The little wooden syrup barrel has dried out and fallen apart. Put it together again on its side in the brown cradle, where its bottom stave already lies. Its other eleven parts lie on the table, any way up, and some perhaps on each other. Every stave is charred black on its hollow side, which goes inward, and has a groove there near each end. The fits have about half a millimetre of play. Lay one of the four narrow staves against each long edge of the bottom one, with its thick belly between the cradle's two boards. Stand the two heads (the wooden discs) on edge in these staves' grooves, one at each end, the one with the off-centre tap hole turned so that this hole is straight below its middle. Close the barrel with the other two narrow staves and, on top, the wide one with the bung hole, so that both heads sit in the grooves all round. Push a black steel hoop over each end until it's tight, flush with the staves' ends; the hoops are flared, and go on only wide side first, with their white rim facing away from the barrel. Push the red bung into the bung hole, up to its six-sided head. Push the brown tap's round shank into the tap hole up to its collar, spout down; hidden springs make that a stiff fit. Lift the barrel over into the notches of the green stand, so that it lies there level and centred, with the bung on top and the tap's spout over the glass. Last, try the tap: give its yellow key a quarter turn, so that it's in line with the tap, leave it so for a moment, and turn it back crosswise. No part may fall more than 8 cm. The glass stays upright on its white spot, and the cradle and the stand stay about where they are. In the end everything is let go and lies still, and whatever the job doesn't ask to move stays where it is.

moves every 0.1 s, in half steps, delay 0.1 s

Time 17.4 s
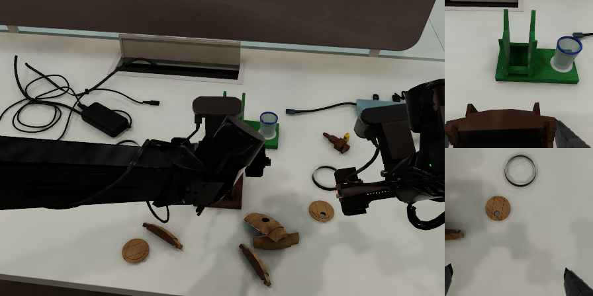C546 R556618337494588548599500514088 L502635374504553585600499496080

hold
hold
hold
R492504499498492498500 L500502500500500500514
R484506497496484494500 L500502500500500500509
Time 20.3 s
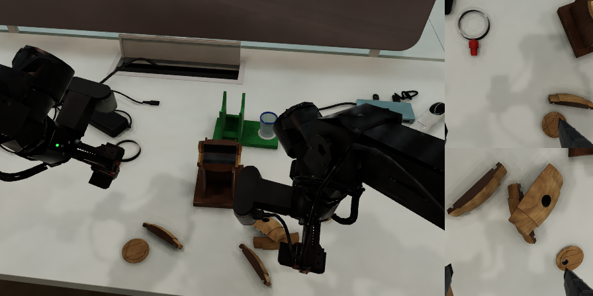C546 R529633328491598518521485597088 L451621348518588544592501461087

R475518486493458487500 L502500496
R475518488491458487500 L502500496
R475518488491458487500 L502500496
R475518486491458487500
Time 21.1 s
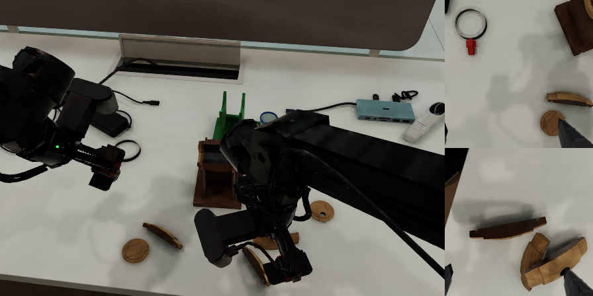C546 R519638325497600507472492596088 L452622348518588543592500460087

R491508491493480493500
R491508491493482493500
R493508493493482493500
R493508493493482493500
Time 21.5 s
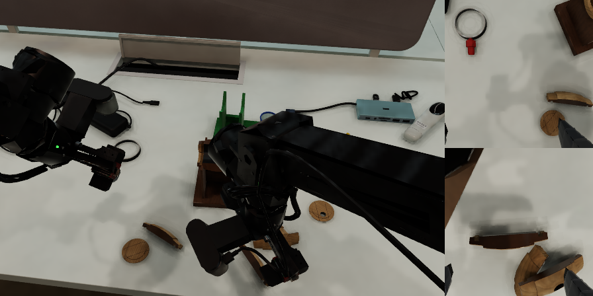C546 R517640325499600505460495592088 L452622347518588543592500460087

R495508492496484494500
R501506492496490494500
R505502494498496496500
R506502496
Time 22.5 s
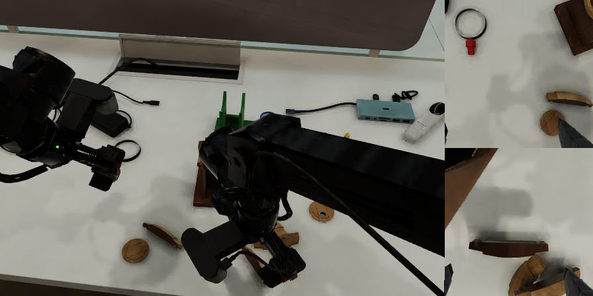C546 R516641324501600503452498588088 L452622347518588543592500460087

hold
hold
hold
R502510502
R504520504
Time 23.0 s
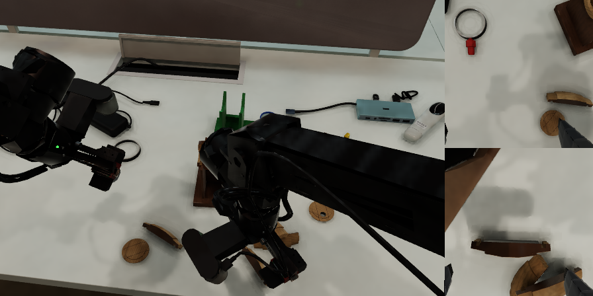C546 R516641324501600503452498588088 L452622347518588543592500460087

R504530504
R500532506500500498500
R499528506
R498524504
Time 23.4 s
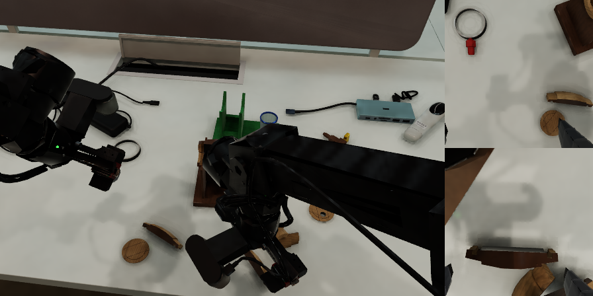C546 R517646324502600502453500588088 L452622347518588543592500460087

R500518502
R500518502
R500518502
R498512502
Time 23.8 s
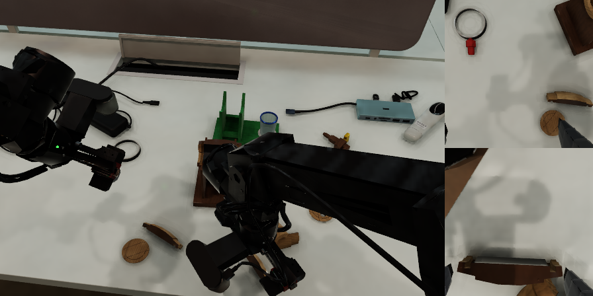C546 R517649324503600502452500588088 L452622347518588543592500460087

R498512502
R500514500
R500512500
R500504502
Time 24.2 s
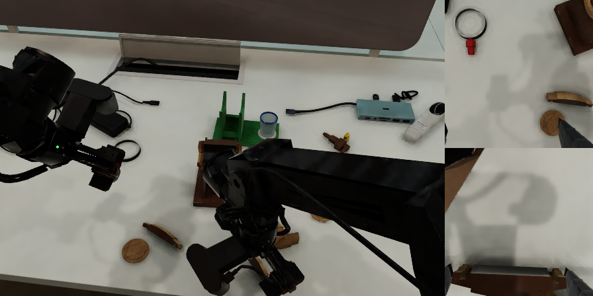C546 R517651324503600502452500588088 L452622347518588543592500460087

hold
hold
R498502500502500500480
R498502500502500500480
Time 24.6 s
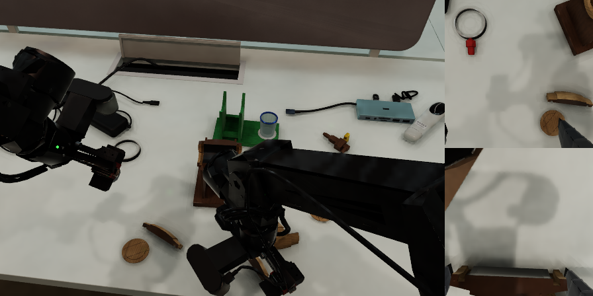C546 R517652324503600502452500588084 L452622347518588543592500460087

R500500500500500502489
R500500500500500502489
R498500500500500500489
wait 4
R498488500 L474500498500496500500
R496476498 L447500494500492500500
R496460500502504500490 L433500492500488500500
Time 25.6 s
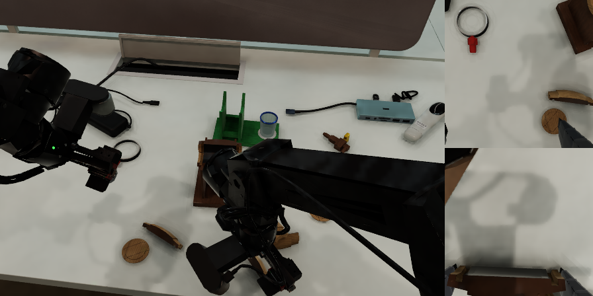C546 R517651325502600503452499588080 L449622347518588543592500462087

R498448500504508502490 L435502489500490500500
R497452508510520501490 L461502493
R495462512512528501490 L488500497
R491472517516536501490
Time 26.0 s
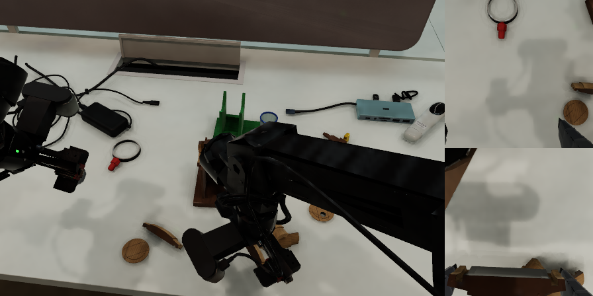C546 R516644326502600506459495591080 L439622346515588545595500468087

R492476521518540502490
R490478523518540504490
R488478527521542506490
R488476527521542508490
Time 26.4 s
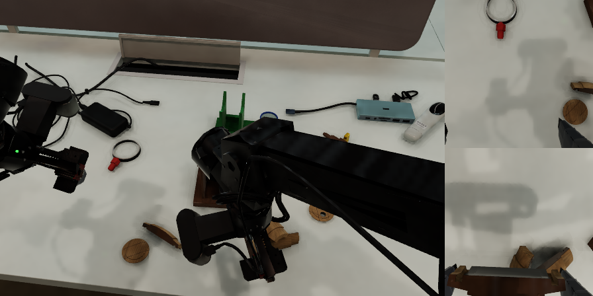C546 R514641329503599515481486597080 L439621346515588545595500467087

R488476525521542510490
R488474527521540510490
R486474527521540510490
R488476527523540512490
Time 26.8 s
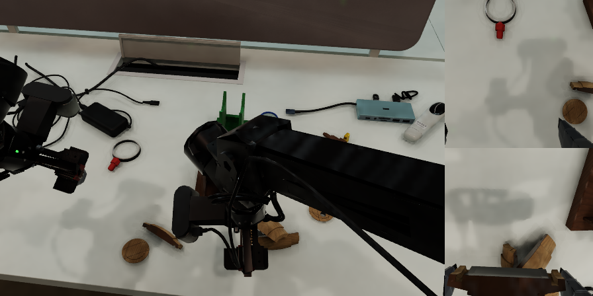C546 R511638333504597525507475597080 L439622346515588545594500467087

R488476527523542514490
R488476527521542516490
R488476525521540516490
R488474527521540516490
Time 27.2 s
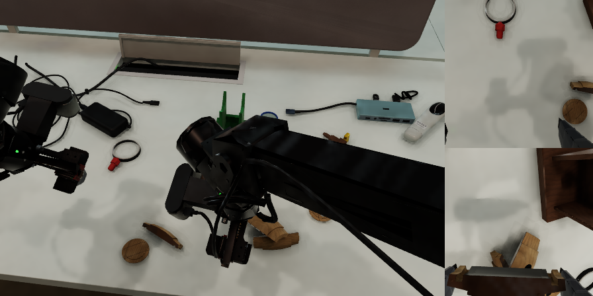C546 R509636337504594535532466588080 L439622346515588545594500467087

R488472527522540518490
R488472529522540520490
R486472529524538520490
R486470529524538520490
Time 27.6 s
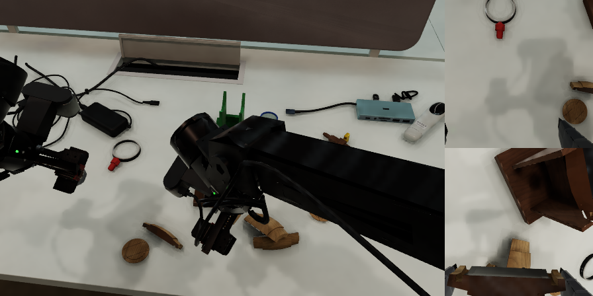C546 R506634341505590544555461574080 L439622346515588545594500467087

R486470529524538522490
R488470529522538524490
R488470529522538524490
R488470527522538524490
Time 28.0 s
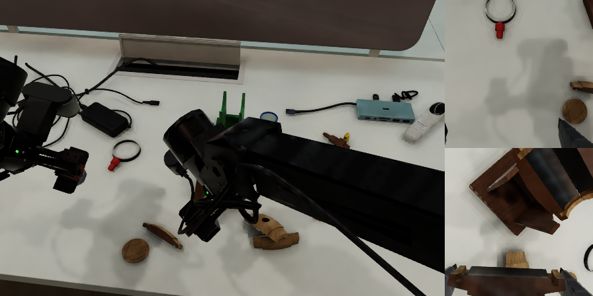C546 R504631345505585552575462555080 L439622346515588545594500467087

R488470527522538524490
R488472529522536526490
R488472529522536526490
R488474529522536528490
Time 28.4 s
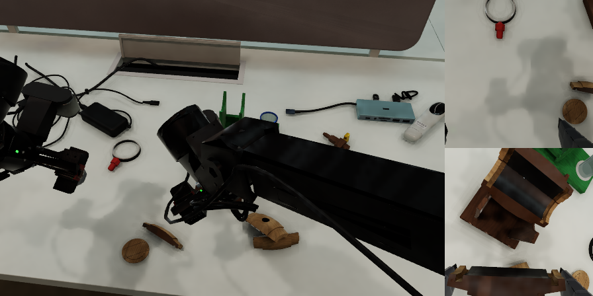C546 R502628348505581559588468536080 L439622346515588545594500467087

R488474527522536528490
R490474529522536528490
R490476527520534528490
R490476527520532528490
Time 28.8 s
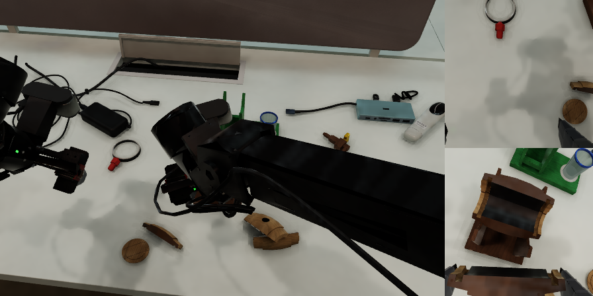C546 R499625353506574567598483511080 L439622346515588545594500467087

R490476527520530526490
R494478521516522519490
R498484520511516513490
R500488520511512509490
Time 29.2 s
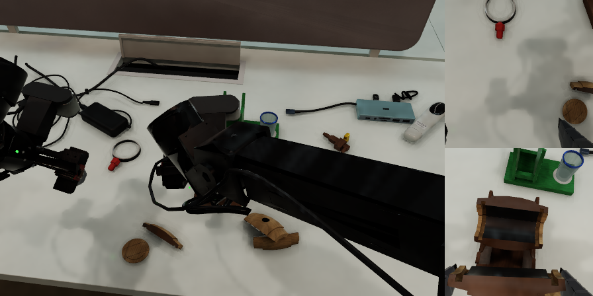C546 R498623357506570571600495495080 L439622346515588545594500467087

R502490522511510507490
R502492520508508505490
R504496520508506503490
R501492516506506503490
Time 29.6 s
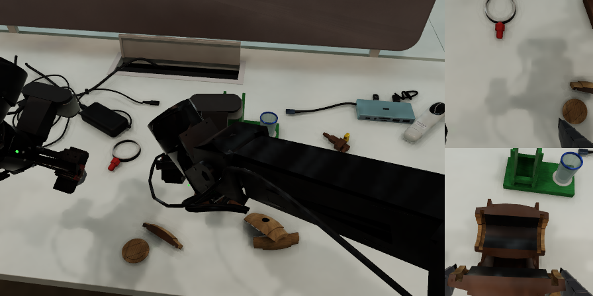C546 R497624359507569572600499492080 L439622346515588545594500467087

R501488512506504501490
R501488508506504501490
R502490506506502501490
R502490506506502501490
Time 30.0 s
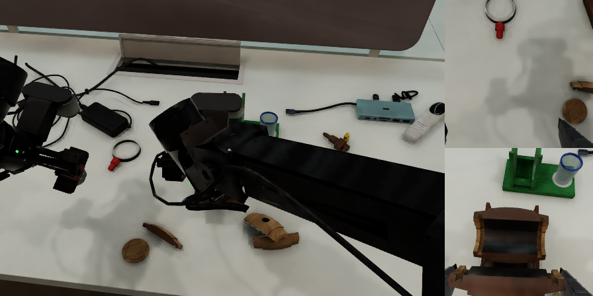C546 R497624360507569572600500491080 L439622346515588545594500467087

R502488506506502500490
R502488506
R500490504
R498492502
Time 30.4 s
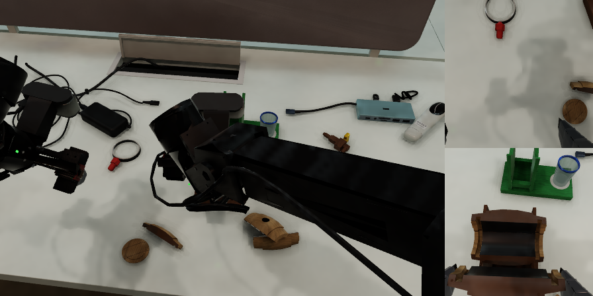C546 R498624360508567573599500490080 L439622346515588545594500467087

R498494502
R498496500
hold
hold
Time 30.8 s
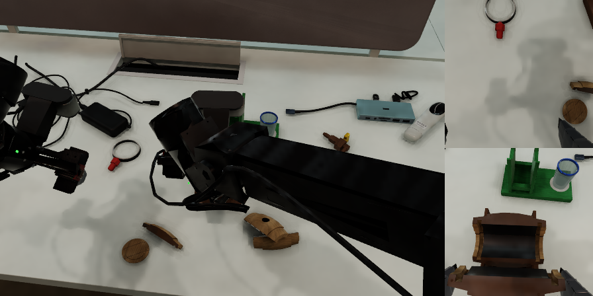C546 R498623361508567574599500490080 L439622346515588545594500467087

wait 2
R501506508
R499514516
R500524522502500502490
R500534522
R500532518
R497530506
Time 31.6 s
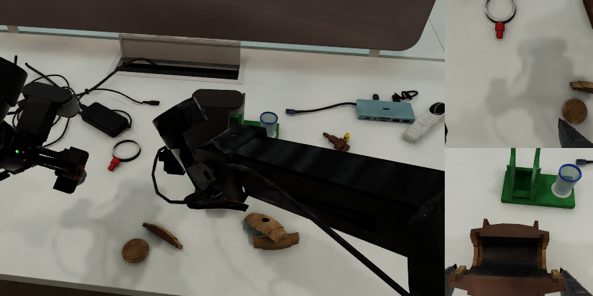C546 R498625365508565576599501489080 L439622346515588545594500467087

R494526497
R493524493
R495526490
R497528490
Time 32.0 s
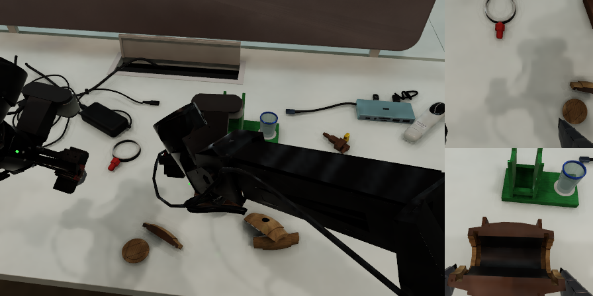C546 R497628365507565576599501489080 L439622346515588545594500467087

R499522492
R498518494
R498518496
R500516496
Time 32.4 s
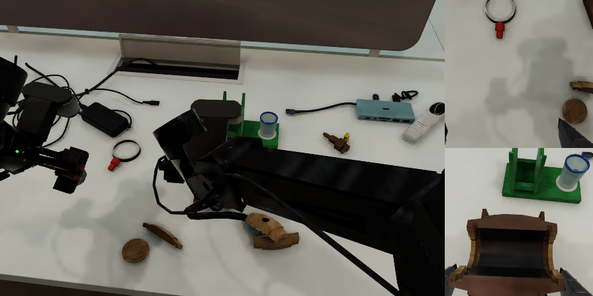C546 R497630364507565576599501490080 L439622346515588545594500467087

R502516496
R500514498
R500512498
R500512498
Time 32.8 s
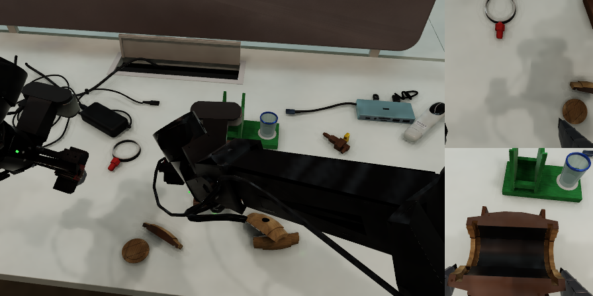C546 R497630364507565576599501490080 L439622346515588545594500467087

R500512498
R500510498
R500508498
R500506498
R500504498
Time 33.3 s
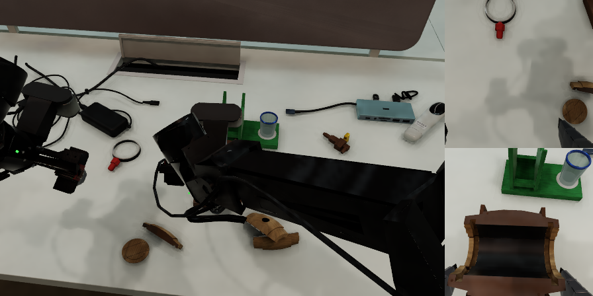C546 R497631364507565575599501489080 L439622346515588545594500467087

R498504498
R498504498
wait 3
R498502498500498500514
R498502498500498500509
R500500500500498500507
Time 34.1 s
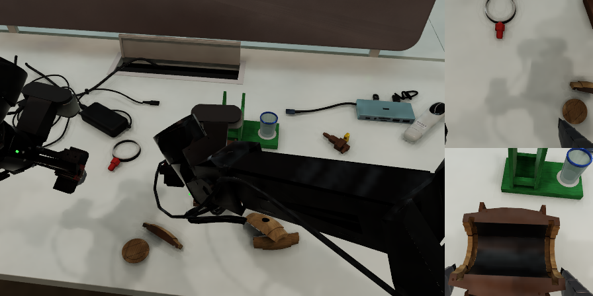C546 R497632363507566575599501490084 L439622346515588545594500467087

R504496504
R504496504
R504496502
R504488500
